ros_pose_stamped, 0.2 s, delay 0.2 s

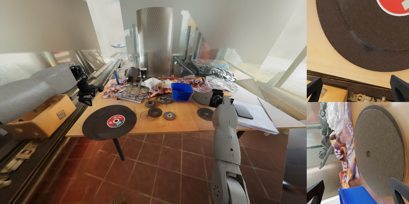R 809 -413 100, 87 -30 -40, -38 13 -92, 88. L 703 479 159, 17 3 -99, -97 -17 -17, 90. Base. Camera 154 58 532, 81 1 -58, 0 -100 -1
right_pose: {position: {x: 0.8087, y: -0.4134, z: 0.1004}, orientation: {x: -0.486, y: 0.680, z: -0.446, w: 0.320}}
right_gripper: {position: 0.0881}
left_pose: {position: {x: 0.7032, y: 0.4793, z: 0.1586}, orientation: {x: -0.763, y: 0.641, z: -0.057, w: 0.065}}
left_gripper: {position: 0.0897}
base: {forward: 0.0000, left: 0.0000, turn_left: 0.000}

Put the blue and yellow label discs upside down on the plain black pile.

right_pose: {position: {x: 0.7527, y: -0.3890, z: 0.1530}, orientation: {x: -0.463, y: 0.638, z: -0.501, w: 0.357}}
right_gripper: {position: 0.0879}
left_pose: {position: {x: 0.7031, y: 0.4790, z: 0.1588}, orientation: {x: -0.763, y: 0.641, z: -0.057, w: 0.065}}
left_gripper: {position: 0.0891}
